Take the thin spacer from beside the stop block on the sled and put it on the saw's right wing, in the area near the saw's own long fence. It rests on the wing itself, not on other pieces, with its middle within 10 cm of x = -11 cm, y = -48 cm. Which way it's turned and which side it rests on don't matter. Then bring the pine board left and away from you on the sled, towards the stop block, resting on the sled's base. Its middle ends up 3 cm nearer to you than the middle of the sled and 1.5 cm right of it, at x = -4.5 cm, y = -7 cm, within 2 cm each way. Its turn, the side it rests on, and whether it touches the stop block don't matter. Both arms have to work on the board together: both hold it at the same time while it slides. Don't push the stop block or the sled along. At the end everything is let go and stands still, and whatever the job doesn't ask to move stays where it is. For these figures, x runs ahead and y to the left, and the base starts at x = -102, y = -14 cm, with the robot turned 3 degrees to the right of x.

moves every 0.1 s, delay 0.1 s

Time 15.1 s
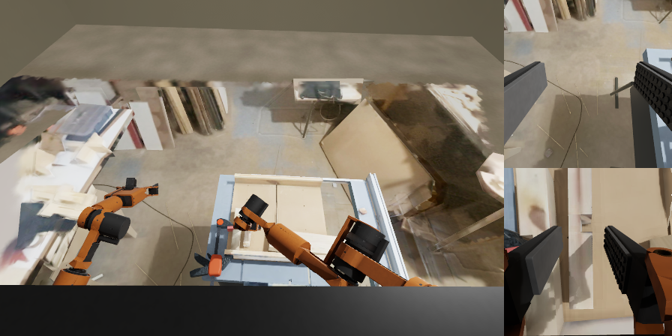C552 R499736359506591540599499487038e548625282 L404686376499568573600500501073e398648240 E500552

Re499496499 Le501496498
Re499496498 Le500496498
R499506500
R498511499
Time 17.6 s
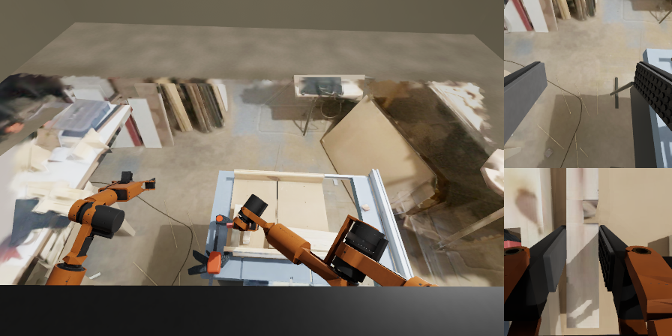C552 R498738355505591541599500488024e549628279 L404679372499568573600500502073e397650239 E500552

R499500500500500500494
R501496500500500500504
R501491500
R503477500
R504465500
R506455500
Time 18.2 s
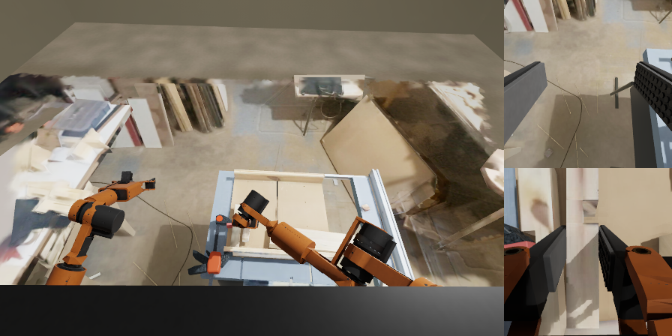C552 R498728355504592540599501488024e555630280 L404679372499568573600500502073e397650239 E500552

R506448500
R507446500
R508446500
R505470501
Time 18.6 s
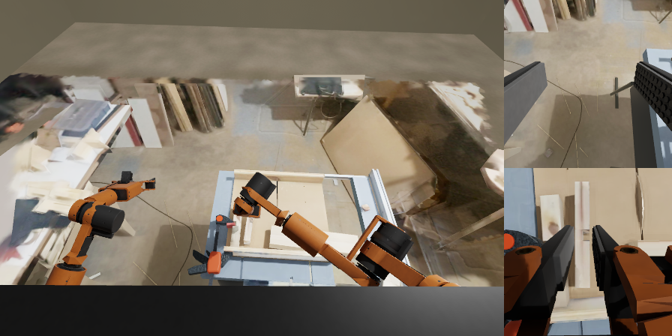C552 R501704355505591540599500488016e563632282 L404679372499568573600500502073e397650239 E500552

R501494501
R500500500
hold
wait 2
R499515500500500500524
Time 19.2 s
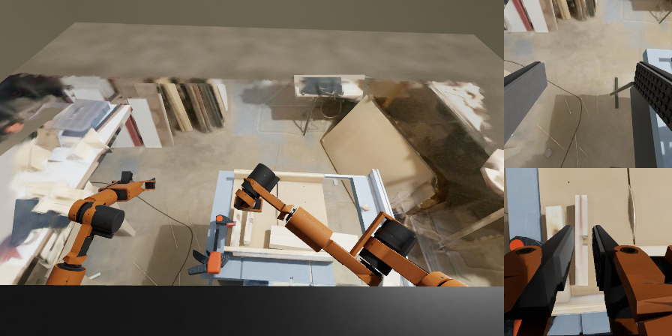C552 R501702356504591541599501487016e564632283 L404679372499568573600500502073e397650239 E500552

R498530499500500500524
R498528498500500500516
R498527499
R498529499
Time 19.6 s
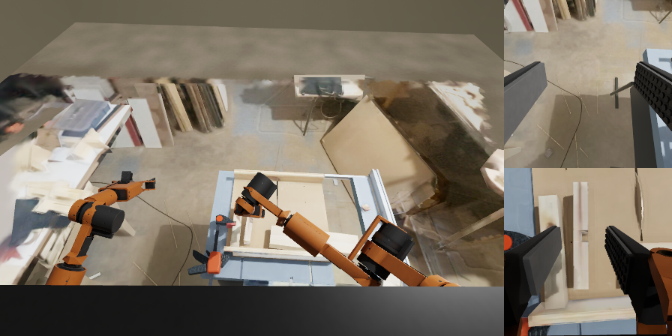C552 R500714355504591541599501488039e562632281 L404679372499568573600500502073e397650239 E500552

R498526498
R498514499
R499512499
R499514500500501500500
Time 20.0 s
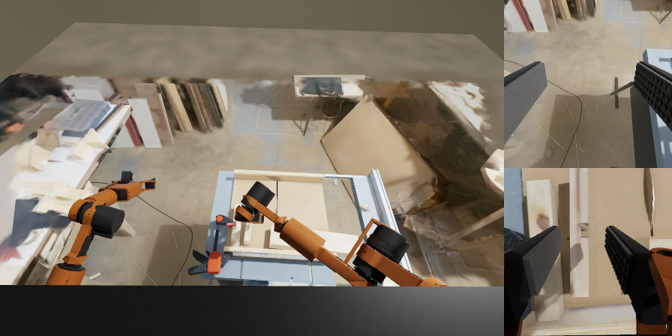C552 R499722355504591541599501488039e560632280 L404679372499568573600500502073e397650239 E500552

R499513500
R499510500
R499508499
R499507499
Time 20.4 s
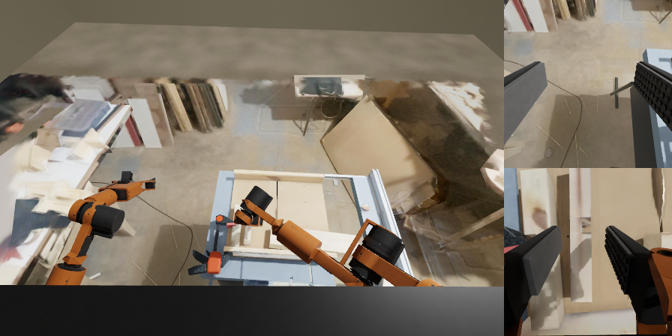C552 R499727354505591540599501487040e558632279 L404679372499568573600500502073e397650239 E500552

R499506500
R500505501
R499505500
R499505500
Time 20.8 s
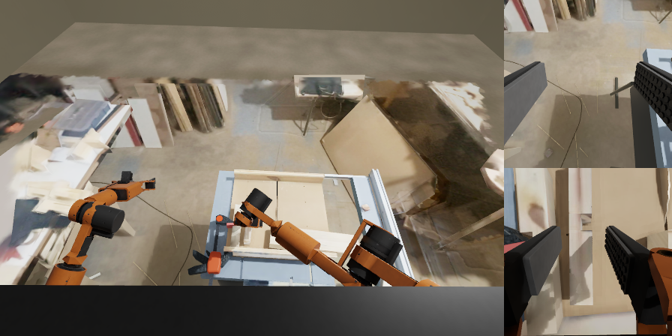C552 R499730354505591540599500487040e557632279 L404679372499568573600500502073e397650239 E500552

R500504500
R500503500
Re495500497
hold
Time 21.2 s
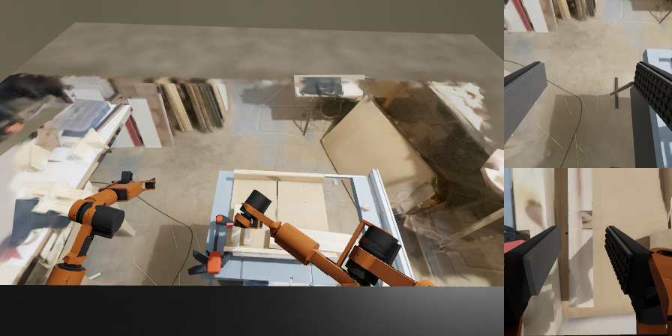C552 R499730355505591541599500487040e556632278 L404679372499568573600500502073e397650239 E500552

hold
hold
hold
R499505500
R498511500
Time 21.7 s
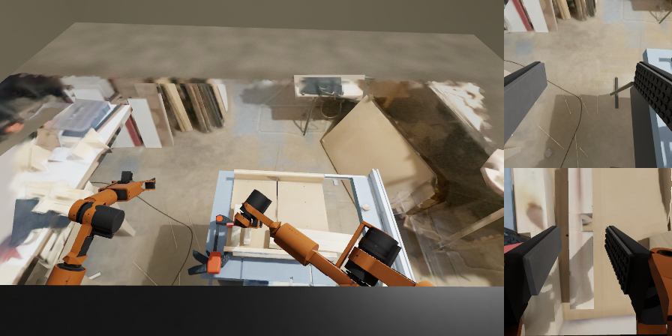C552 R499731354505591540599500487040e555631278 L404679372499568573600500502073e397650239 E500552

R498512500
R499509500
R500507500
R500504500
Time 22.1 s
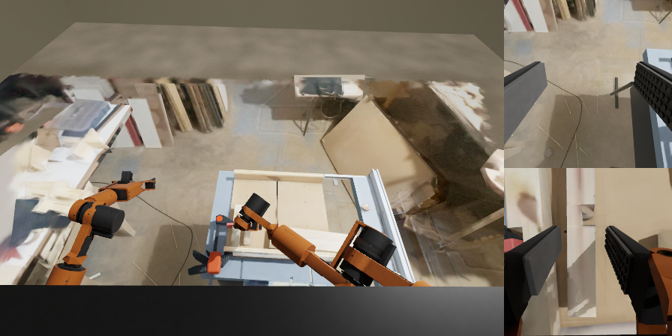C552 R499736354505591540599500487040e552630277 L404679372499568573600500502073e397650239 E500552

R499504500
R499505500
R500505500
R500505500
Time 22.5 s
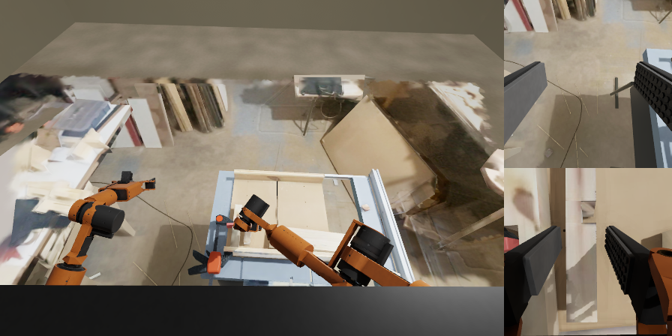C552 R499737354505591540599500487040e551629277 L404679372499568573600500502073e397650239 E500552

R500505500
R499503500
hold
hold
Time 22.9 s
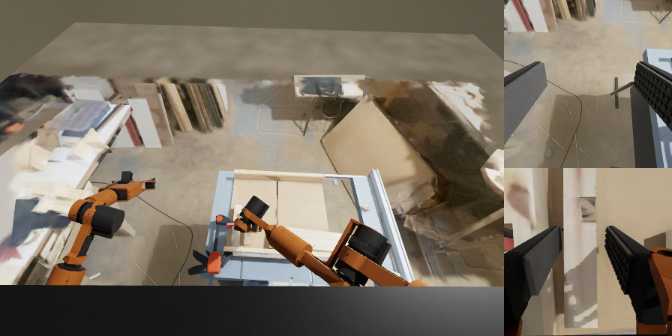C552 R499739354505591540599500487040e549628277 L404679372499568573600500502073e397650239 E500552

hold
hold
R500501500500501500477
R500501500500501500477
R500500500500500500485
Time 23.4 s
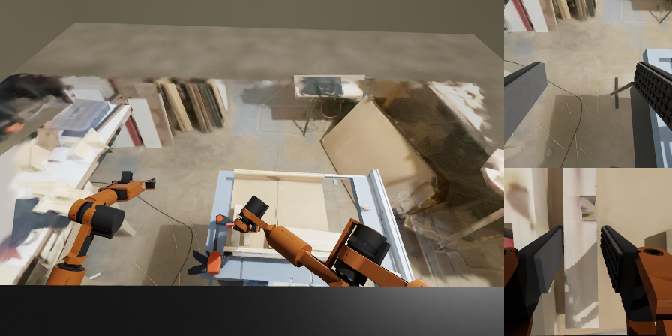C552 R499739354505591541599500486021e549628277 L404679372499568573600500502073e397650239 E500552

hold
R500501500500500500495
R500501500500500500493
R500501500500500500493
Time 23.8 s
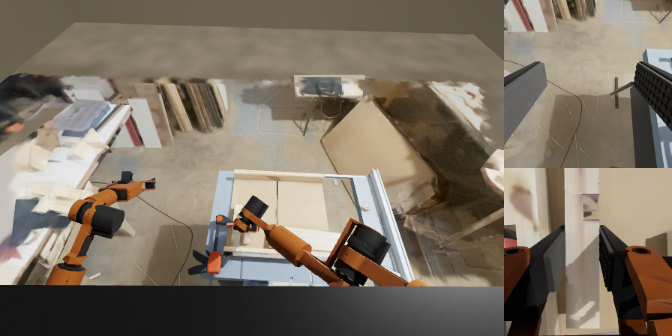C552 R499739354505591541599500486024e549628277 L404679372499568573600500502073e397650239 E500552

R500500500500500500493
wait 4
R500498500
R500495500
R501489500
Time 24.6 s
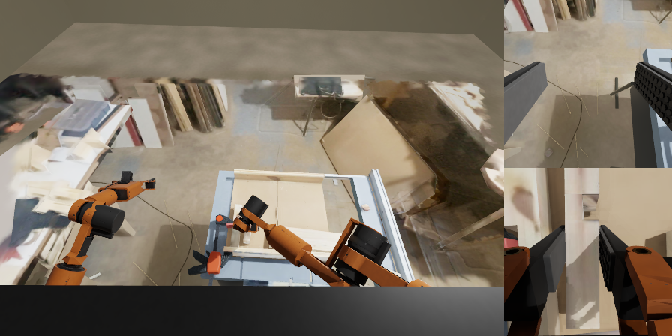C552 R498737354505591541599500486024e551629277 L404679372499568573600500502073e397650239 E500552

R502484500
R503475500
R504468500
R505461499
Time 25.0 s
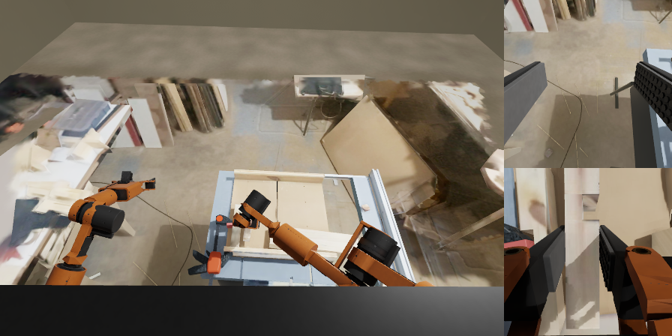C552 R499727354505591540599501486024e557632278 L404679372499568573600500502073e397650239 E500552

R506454500
R507450500
R508448500
R505471501
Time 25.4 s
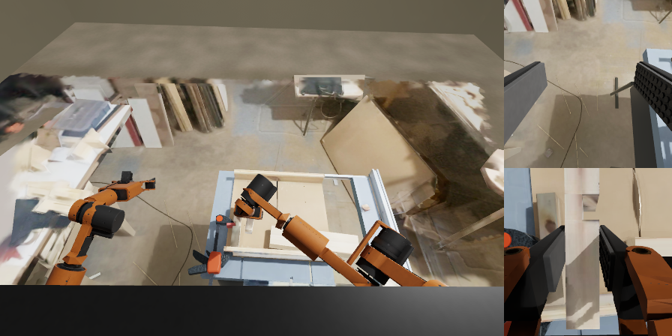C552 R502705354505591540599500486024e563633280 L404679372499568573600500502073e397650239 E500552

R502495501e504498506
Re503499504
hold
hold
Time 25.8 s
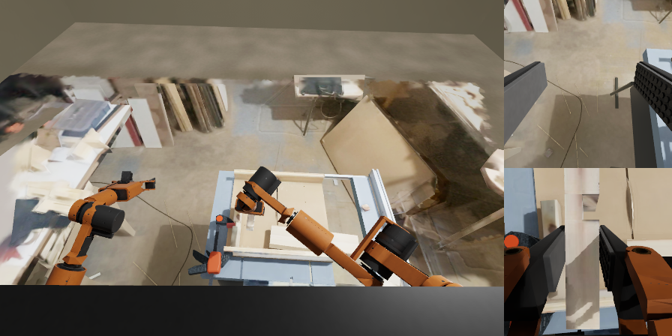C552 R502703353505592540599501486024e565633281 L404679372499568573600500502073e397650239 E500552

hold
Re501501500
R502503497498499502490e503504497
R504506495496498504490e507507492
R508509494494497505490e509510489
R513510495493497506490e511512486
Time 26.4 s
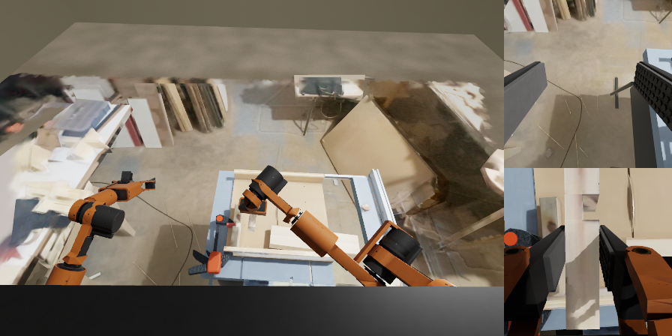C552 R504705353500593536599504490024e568636278 L404679372499568573600500502073e397650239 E500552

R519511496494497507490e514514482
R527512498495497507490e517515479
R537513500495498508490e519515476
R547514502497499508490e521516474
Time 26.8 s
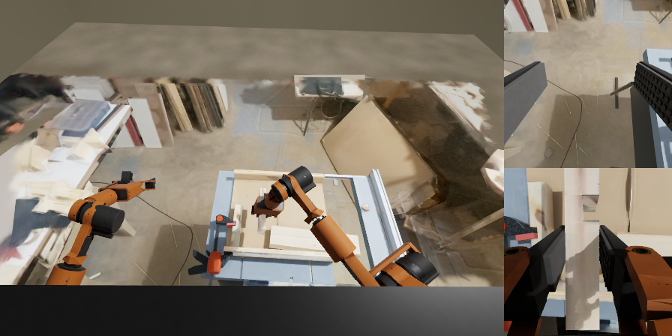C552 R515709352487595527599515495024e574641270 L404679372499568573600500502073e397650239 E500552

R559515504499500506490e524515472
R572515504501500504490e524513471
R583515503502501502490e526512469
R593516499503502500490e527510469
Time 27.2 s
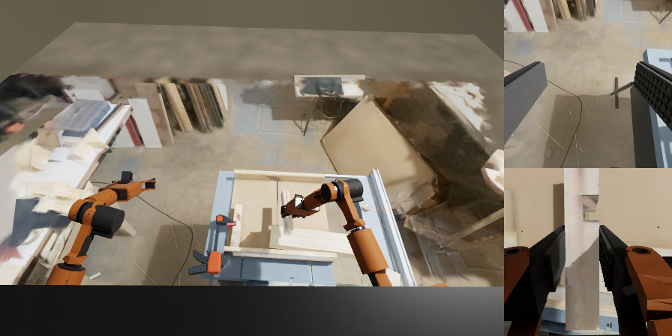C552 R545715354481594528598521497024e585647257 L404679372499568573600500501073e397650239 E500552

R600513496504503498490e527508468
R604511491505503495490e526506469
R604508485505502493490e525504470
R601505481504502492490e524502473
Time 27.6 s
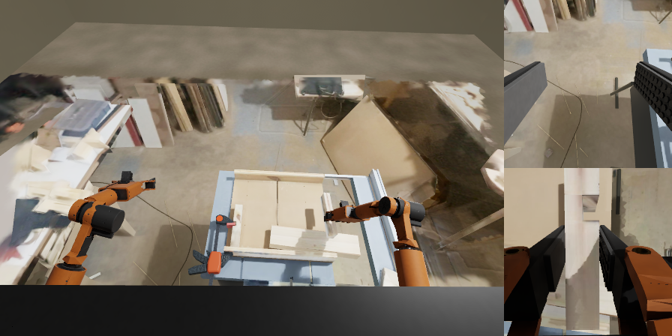C552 R589719351488593535599515496024e596649245 L404679372499568573600500501073e397650239 E500552

R593501479503502491490e522501476
R581498479502502492490e519500479
R567497481502501493490e515499483
R549496485502501494490e511499487
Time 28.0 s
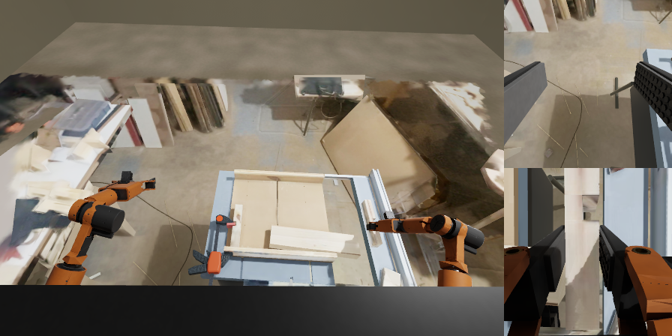C552 R625718342500592539600502495024e603649236 L404679372499568573600500501073e397650239 E500552

R527498491501501496490e506500492
R509500497e502500498
hold
hold
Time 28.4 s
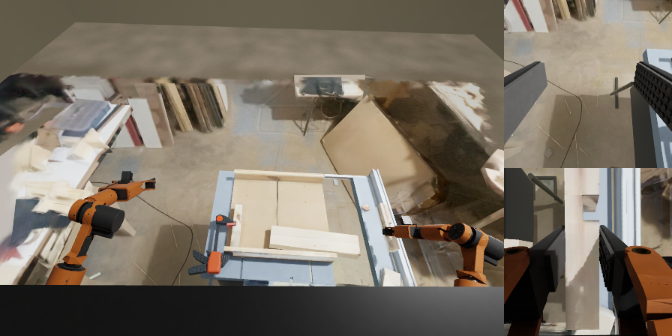C552 R632718340503592540600499494024e605649233 L404679372499568573600500501073e397650239 E500552

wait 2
R500515500
R500530500
R500533500
R500522500
R499518500
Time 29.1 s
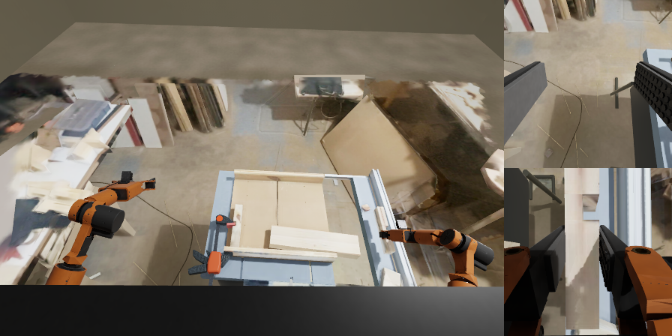C552 R632729339503592540600499494024e605649233 L404679372499568573600500501073e397650239 E500552

R499519500
R499518500
R500515500
R500511500
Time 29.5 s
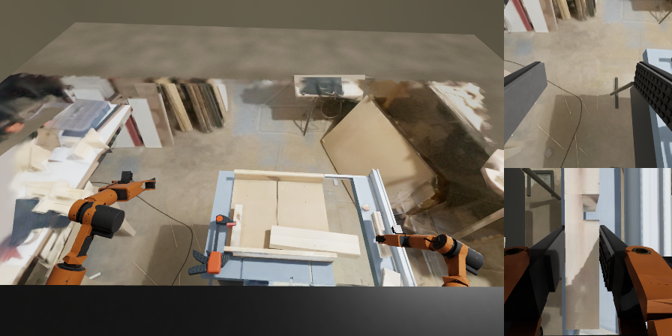C552 R632737339503592540600499494024e604649233 L404679372499568573600500501073e397650239 E500552

R499509500
R499508500
R500506500
R500504500
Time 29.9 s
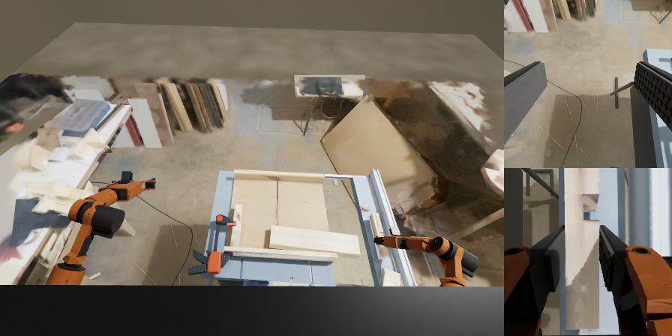C552 R632740339503592540600499494024e604649234 L404679372499568573600500501073e397650239 E500552

R499504500
R499505500
R500506500
R500505500
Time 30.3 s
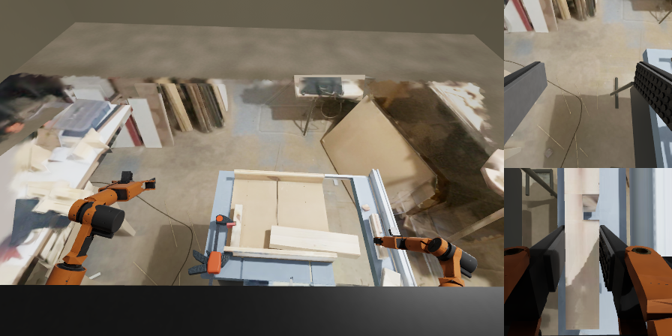C552 R632741340503591540600499494024e604649234 L404679372499568573600500501073e397650239 E500552

R500502500
hold
hold
hold
R500501500500500500520
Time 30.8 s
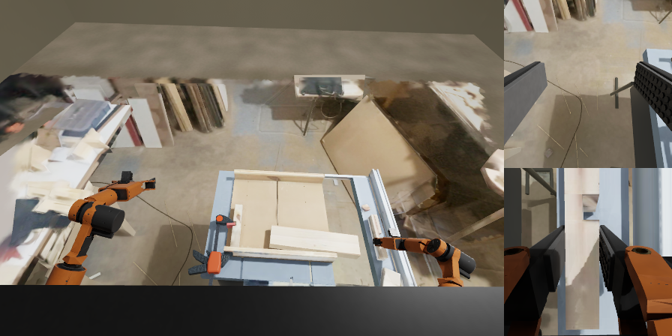C552 R632742339503592540600499494024e604649234 L404679372499568573600500501073e397650239 E500552

R499501500500500500520
R499500500500500500516
hold
hold
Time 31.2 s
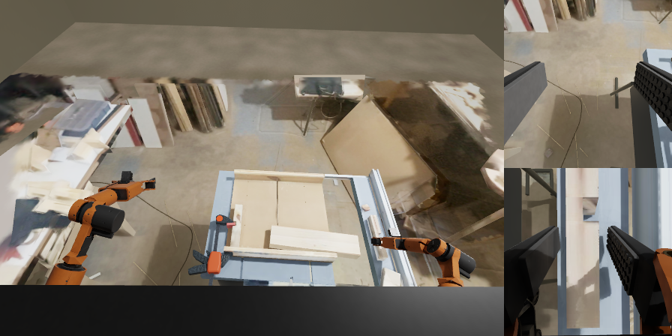C552 R632742340503591540600499494042e604649234 L404679372499568573600500501073e397650239 E500552

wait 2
R500491500
R500480500
R496476498499498500500
R492475495498495500500
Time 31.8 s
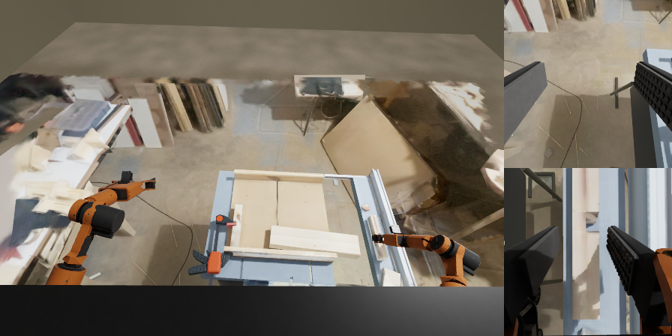C552 R631734340502592540600500496042e605649234 L404679372499568573600500501073e397650239 E500552

R486483491497489499500
R481491488496485498500
R478494487495484499500
R476495487494483499500
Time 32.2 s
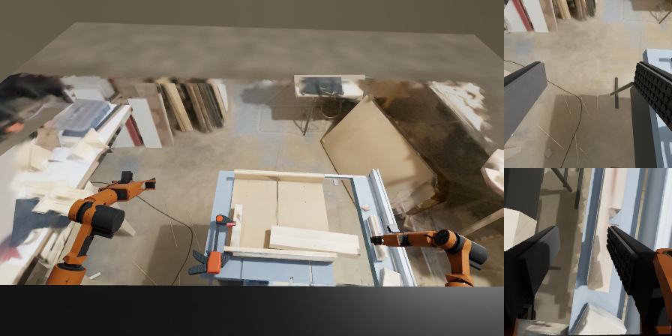C552 R623729335496594534599498516042e607649232 L404679372499568573600500501073e397650239 E500552

R477496487494483498500
R477496487495483498500
R479496488496484499500
R482497489496487499500
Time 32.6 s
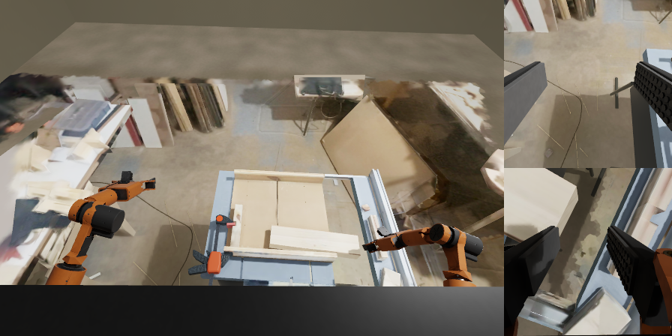C552 R613727329491597525591498541042e609649232 L404679372499568573600500501073e397650239 E500552

R486497492497490499500
R492499496498495499500
R494499497498496499500
R492498496499494500500
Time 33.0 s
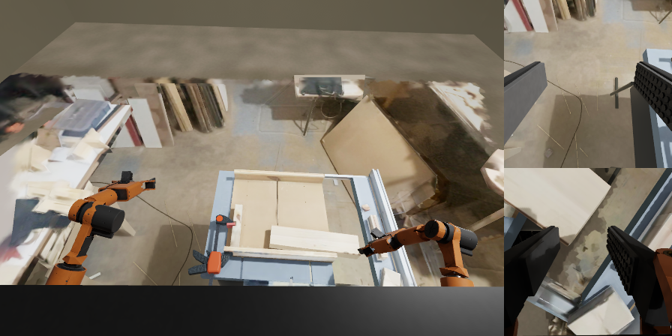C552 R608726326489597520586499551042e610649233 L404679372499568573600500501073e397650239 E500552

R493499496499495500500
R495500496498496500500
R495499497499497500500
R496499498499497499500
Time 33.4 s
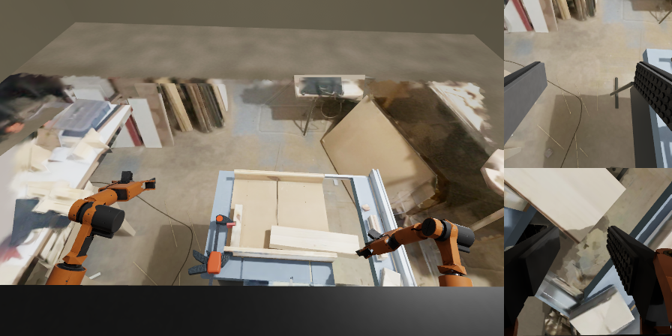C552 R606726325489598517583500556042e610649234 L404679372499568573600500501073e397650239 E500552

R496500498499497499500
R496500498499497500500
R496500498
R498499499
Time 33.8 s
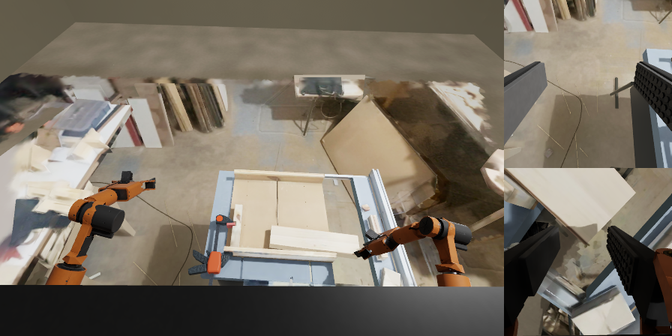C552 R604725324488598515580500560042e610649234 L404679372499568573600500501073e397650239 E500552

hold
hold
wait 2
L507504500499501499500e502501502
L525516502497502496500e507501507
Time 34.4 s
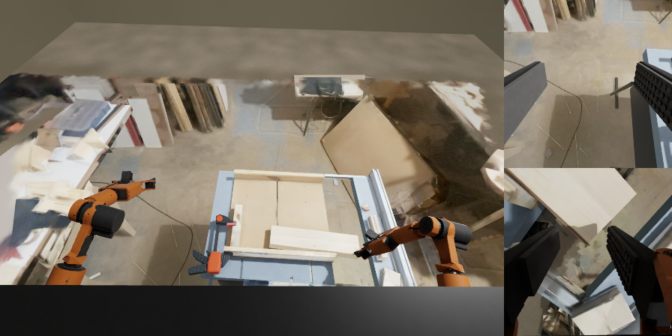C552 R604725324488598515580500560042e610649234 L405680372500568573600499501073e399650240 E500552

L549529505493504492500e514501514
L572538504490506489500e521500522
L591542501488507488500e526498526
L606543496486509487500e530496530
